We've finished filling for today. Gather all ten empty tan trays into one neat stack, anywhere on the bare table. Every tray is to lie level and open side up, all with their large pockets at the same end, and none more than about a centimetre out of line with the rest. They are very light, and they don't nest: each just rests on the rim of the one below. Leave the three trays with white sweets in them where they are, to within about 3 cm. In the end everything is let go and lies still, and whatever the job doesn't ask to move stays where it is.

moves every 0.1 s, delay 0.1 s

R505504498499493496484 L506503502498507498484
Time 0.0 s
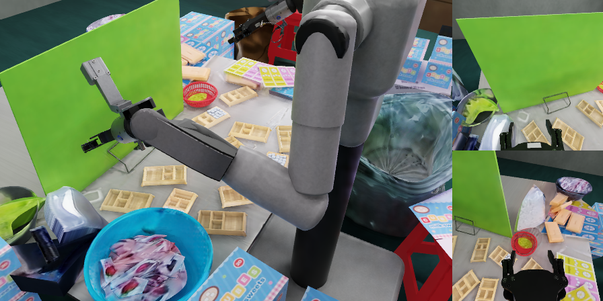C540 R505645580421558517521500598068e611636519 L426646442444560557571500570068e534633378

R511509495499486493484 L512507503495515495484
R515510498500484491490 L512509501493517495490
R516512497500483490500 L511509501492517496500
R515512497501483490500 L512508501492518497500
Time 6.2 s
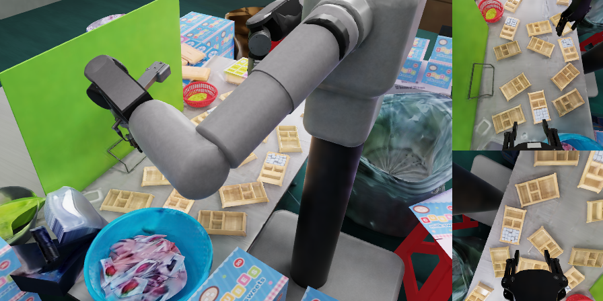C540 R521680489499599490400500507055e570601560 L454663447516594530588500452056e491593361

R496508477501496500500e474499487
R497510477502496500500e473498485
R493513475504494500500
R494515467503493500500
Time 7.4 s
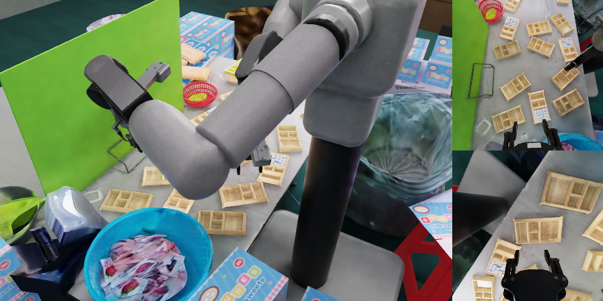C540 R516696462500600498401500487055e546608535 L454663447516594530588500452056e491593361

R499511489
R500509491501498500500
R500508493
R500507494
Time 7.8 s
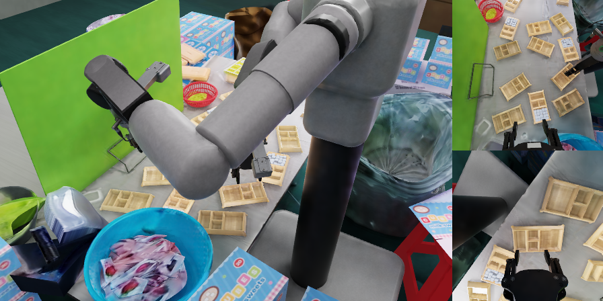C540 R516699459500600499401500485055e544610530 L454663447516594530588500452056e491593361

R500506495500498500500
R500505495
R500505494
R500505495
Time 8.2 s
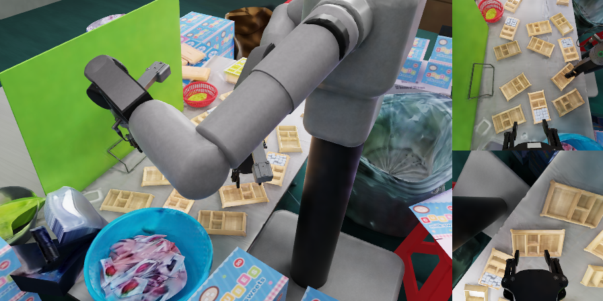C540 R516701457500600499401500483055e544611528 L454663447516594530588500452056e491593361

R500503497
hold
hold
hold
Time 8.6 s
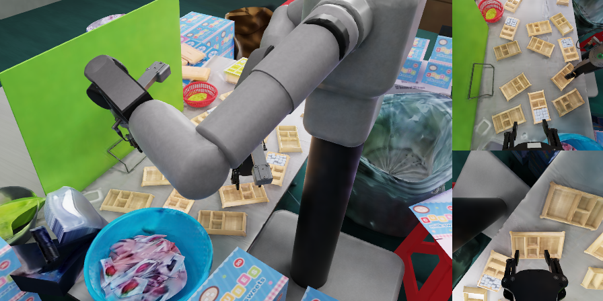C540 R515702457500600499401500483055e544611527 L454663447516594530588500452056e491593361

R500508499501499500500 L504500498500506500500
R499515499 L508501496499511500500
R500515499 L511502494498514501500
R501511499 L513503494498517501500e494488500
R501508499 L515503495498519501500e493485500
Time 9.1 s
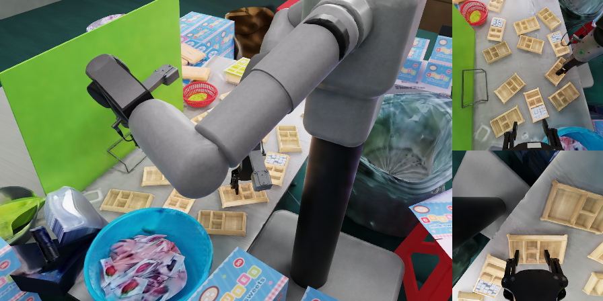C540 R515707456500600500402500483055e545613525 L459664445522595523574500433056e490591362

R500506500 L512503493498519502500
R500503500500500500469 L513504494499519502500
R500501500500500500469e505506500 L513505493499518502500
R501500499500500500481e505506500 L513505493498518502500
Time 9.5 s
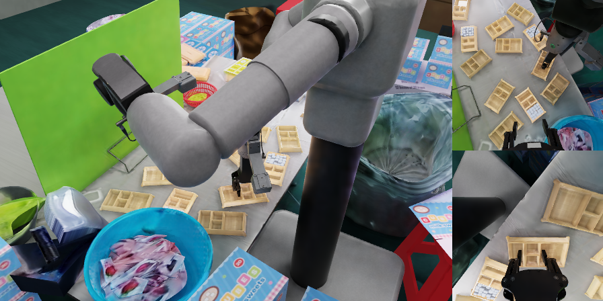C540 R515708456499600501402499482035e545614525 L464665443524596517556501417056e488587362

R502499499499501499490 L513505494498519502500
R501487500500500500490 L513505494499519503500
R500475500500500500490 L513506494499518503500
R497477503499494501490 L514506495499518502500
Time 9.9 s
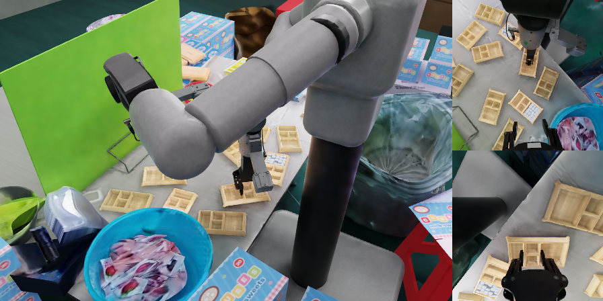C540 R516704456500600500402500482035e545613526 L469668440523597508531500405055e487585362

R495486508500489501490 L513507495500519501500
R496490515501485500490 L513507495500519502500
R495490518501481500490 L514508496500519502500e495492503
R494491521501480501490 L515509497500519501500e494491504
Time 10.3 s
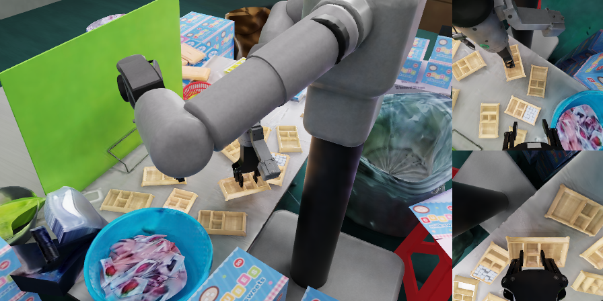C540 R515699460500600499408500461035e542607531 L474671437522598502504501400055e486584363

R494492522501481501490 L511508495499519503500
R495494522501481500490 L512508496500519502500
R494495522501481500490e493475512 L514509497501519501500
R494495522501481500490e493474512 L514511496501518502500
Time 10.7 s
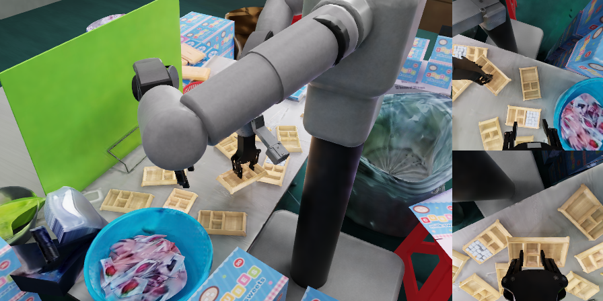C540 R514697467501600499423500436035e541599536 L478674435517598496477500403055e485582364

R493495523501481501490 L515511496501519501500e496495503
R493497522501481501490 L514511496501519501500e495494505
R494497522501481501490 L510510496501519502500
R494497522500481501490 L512510497501519501500
